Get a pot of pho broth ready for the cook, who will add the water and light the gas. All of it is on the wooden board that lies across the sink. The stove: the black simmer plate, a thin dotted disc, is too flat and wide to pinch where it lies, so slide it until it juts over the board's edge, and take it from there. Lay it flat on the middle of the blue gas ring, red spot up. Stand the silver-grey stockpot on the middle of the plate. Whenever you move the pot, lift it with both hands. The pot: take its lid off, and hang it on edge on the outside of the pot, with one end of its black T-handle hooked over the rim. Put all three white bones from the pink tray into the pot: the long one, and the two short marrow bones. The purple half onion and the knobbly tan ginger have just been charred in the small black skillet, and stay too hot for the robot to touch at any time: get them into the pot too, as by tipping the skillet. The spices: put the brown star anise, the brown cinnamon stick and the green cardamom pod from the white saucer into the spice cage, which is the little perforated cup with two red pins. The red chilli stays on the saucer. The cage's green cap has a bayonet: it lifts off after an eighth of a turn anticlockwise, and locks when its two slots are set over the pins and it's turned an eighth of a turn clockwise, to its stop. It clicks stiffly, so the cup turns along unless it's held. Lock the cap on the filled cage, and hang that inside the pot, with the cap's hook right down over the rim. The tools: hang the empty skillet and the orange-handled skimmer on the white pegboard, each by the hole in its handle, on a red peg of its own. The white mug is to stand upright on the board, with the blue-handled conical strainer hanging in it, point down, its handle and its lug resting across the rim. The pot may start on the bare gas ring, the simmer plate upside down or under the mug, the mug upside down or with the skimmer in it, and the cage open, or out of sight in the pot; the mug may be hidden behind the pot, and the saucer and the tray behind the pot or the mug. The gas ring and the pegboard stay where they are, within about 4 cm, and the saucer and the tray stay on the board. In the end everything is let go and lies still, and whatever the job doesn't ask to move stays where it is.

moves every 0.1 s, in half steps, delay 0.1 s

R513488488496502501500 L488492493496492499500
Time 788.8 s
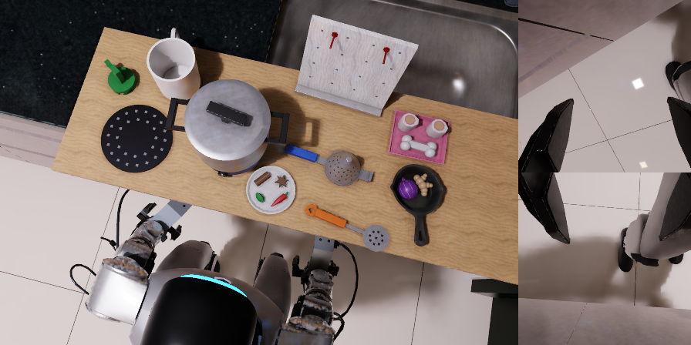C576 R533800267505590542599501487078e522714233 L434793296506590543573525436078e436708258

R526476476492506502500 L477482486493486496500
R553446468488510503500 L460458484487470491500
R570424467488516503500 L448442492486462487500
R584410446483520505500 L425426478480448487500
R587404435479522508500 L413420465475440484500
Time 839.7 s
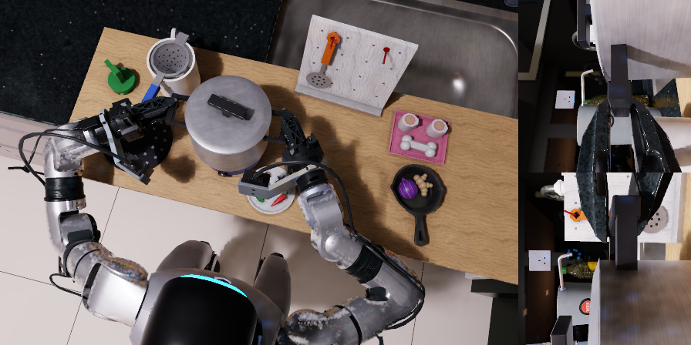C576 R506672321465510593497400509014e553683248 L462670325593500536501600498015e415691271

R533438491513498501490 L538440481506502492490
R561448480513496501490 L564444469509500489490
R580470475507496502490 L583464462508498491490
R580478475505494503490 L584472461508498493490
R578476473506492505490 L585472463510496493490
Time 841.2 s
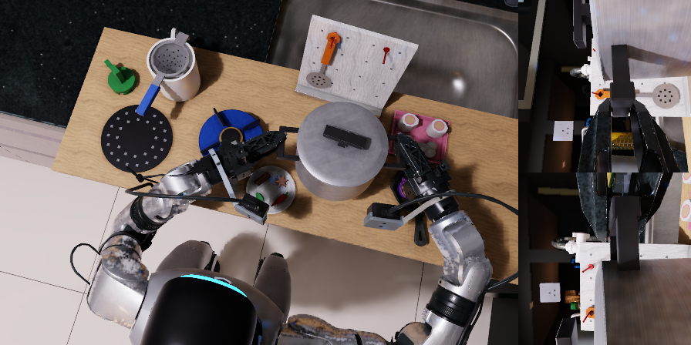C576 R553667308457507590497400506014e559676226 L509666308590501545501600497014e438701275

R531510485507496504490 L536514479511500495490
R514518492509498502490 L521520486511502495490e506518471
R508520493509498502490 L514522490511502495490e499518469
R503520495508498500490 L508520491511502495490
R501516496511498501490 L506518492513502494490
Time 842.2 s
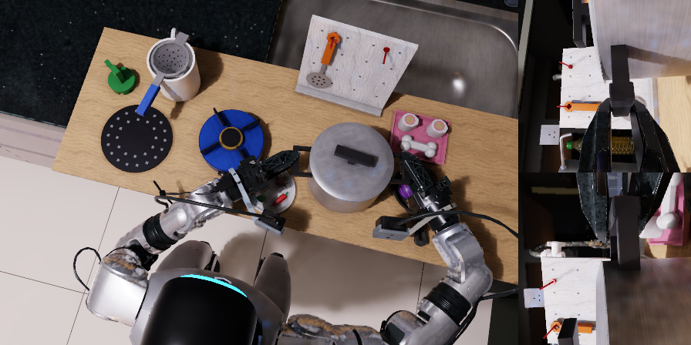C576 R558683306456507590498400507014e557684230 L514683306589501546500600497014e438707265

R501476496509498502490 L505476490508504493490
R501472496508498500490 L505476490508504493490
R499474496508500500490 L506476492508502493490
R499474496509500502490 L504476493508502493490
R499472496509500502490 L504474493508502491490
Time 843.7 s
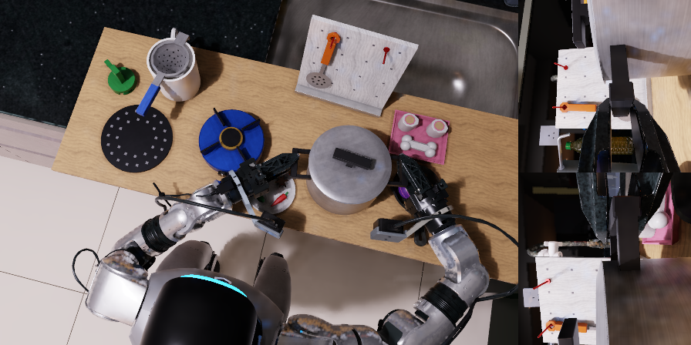C576 R558686306456506590498400506014e557686230 L514686306589501546500600499014e437707264

R499476496508498500490 L505478490506502492490
R501478496507498502490 L505478490506504492490
R501478496507498502490 L506478492507502494490
R499478496507498502490 L505478490506504492490
R501478496507500502490 L506478492506502492490
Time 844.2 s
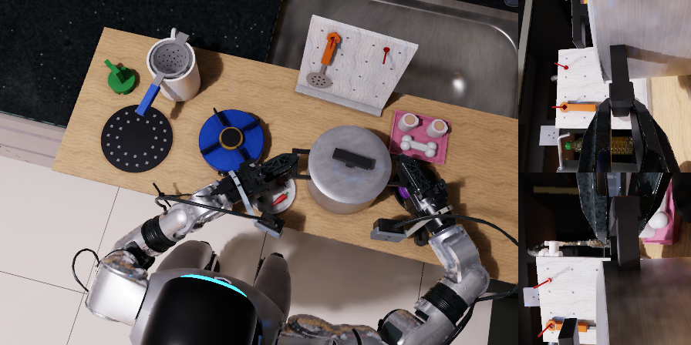C576 R558686306456506590498400506014e557686230 L514686305589501546500600499014e437707264

R499478496507500502490 L506478492506502492490
R499478496509500502490 L506478492507502494490
R499478496509498502490 L505478490507504494490
R501478496509498502490 L505478490508504493490
R501478496507498502490 L505478490508504491490
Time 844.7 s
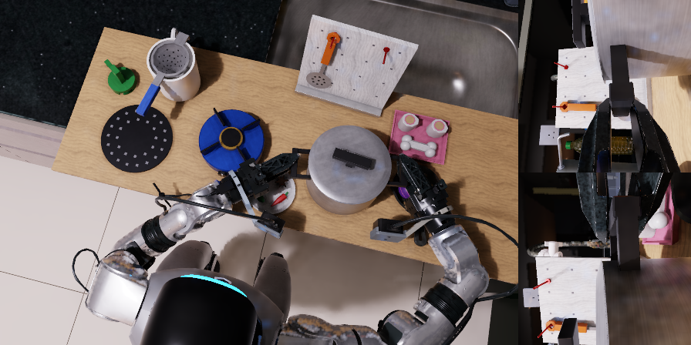C576 R558686306456506590498400506014e557686230 L514686306589501546500600499014e437707264

R499478496507498502490 L506478492506502492490
R499478496506498500490 L506478492506502492490
R499478496506500500490 L504478491507502494490
R499478496507500502490 L504478491507502494490
R499476496509498502490 L505478490506502492490
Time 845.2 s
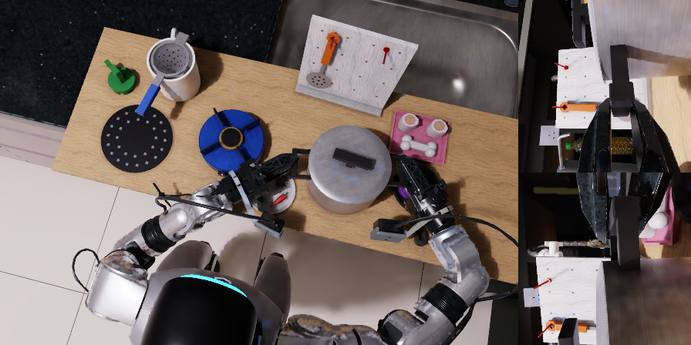C576 R558686306456506590498400506014e557686230 L514686306589501546500600499014e437707264

R499476496509498502490 L505478490506504492490
R499478496507498502490 L505478490507504494490
R499478496507498502490 L504478491507504494490
R499478496507498502490 L504478493508502493490
R499478496507498502490 L504478493508502493490
R501478496507498502490 L504478493508502493490
R501494496502500499490 L504490493503502497490
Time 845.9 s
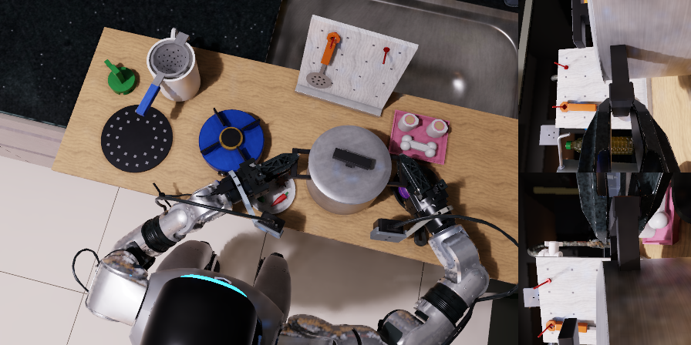C576 R558686306456506590498400506014e557686230 L514686306589501546500600499014e437707264

R500512494495500497490 L502502493502502501490
R501510496494500495523 L504500493502502499523
R499510496494500495523 L504498493502502499523
R499506496497500497518 L503496495502502499518
R503500497 L501494496
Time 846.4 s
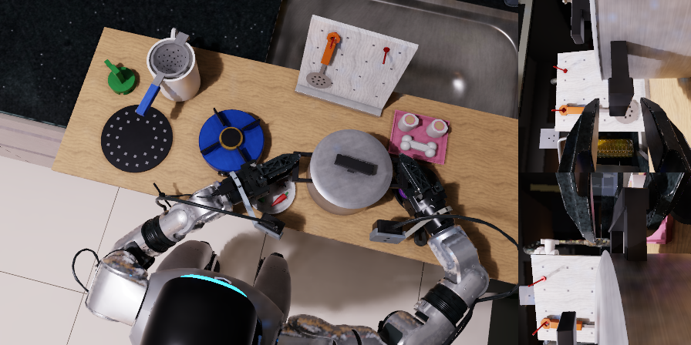C576 R557687305455509589497400508036e557686230 L514686305589502545499600499036e437707264

R506498498 L501492496
R508498498 L501490498
R508498498 L501490498
R506498498 L481486485
R506498498 L459484474
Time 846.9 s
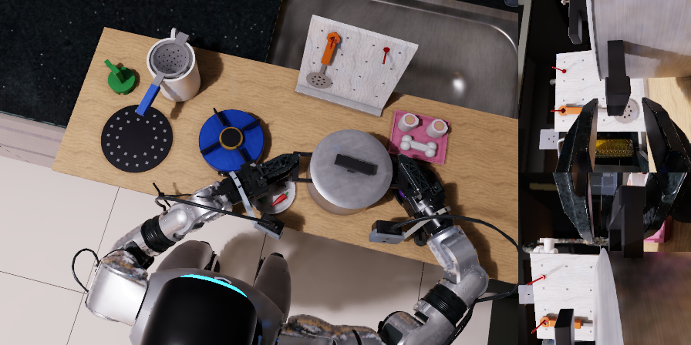C576 R557687305455509589497400508036e557686229 L514687305589502545498600499036e435707263

R506496498 L444474464501500496500
R506498498 L442468465500500494500
R506498498 L434458482488498493500
R506498498 L427452500476496495500
R506498498 L419444523467490493500
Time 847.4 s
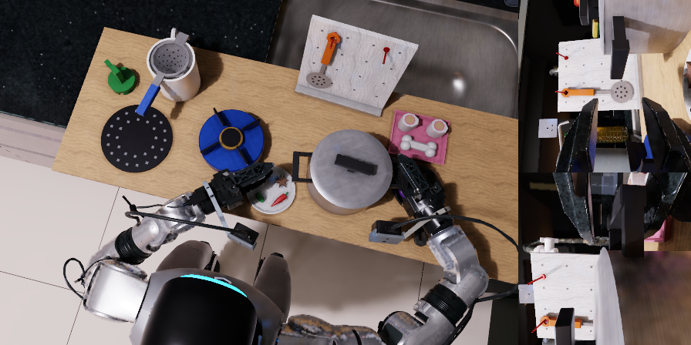C576 R557687305455509589497400508036e557686229 L499683301588507546496600492036e426705259

R506498498 L419446536460488493500
R506498498 L413442550454482491492e492482538
R506498498 L407444558447480488492e499476552
R506498498 L397446569437474485489
R506498498 L387452578429468485493
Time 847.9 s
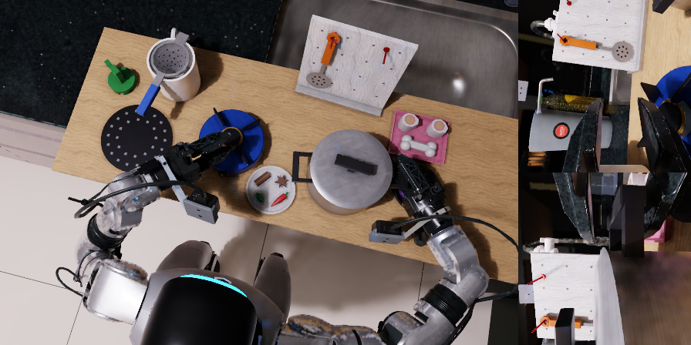C576 R557687305455509589497400508036e557686229 L480672313583521552504591458026e421697268

R506498498 L388462580424464482491
R506498498 L389472578422462481494
R506498498 L399486575423460479491e460414526
R506498498 L402494572424458480494e459408516
R506498498 L413508565429458483493
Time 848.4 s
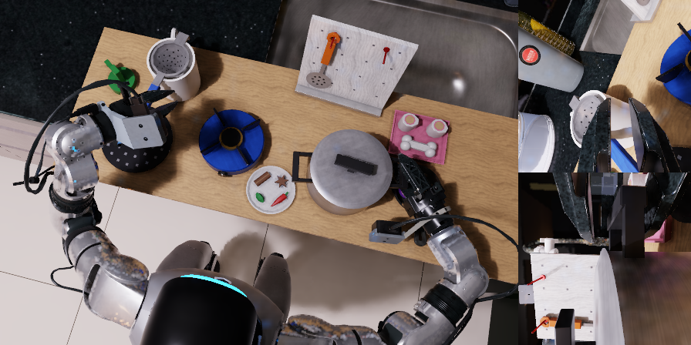C576 R557687305455509589497400508036e557686229 L459666328572542556525559423013e416683279

R506498498 L422520560431462485500
R506498498 L426538553435464492491
R506498498 L427554548437466497493e498436509
R506498498 L432582538442470507500e502452508
R505498496 L437600533446476514500
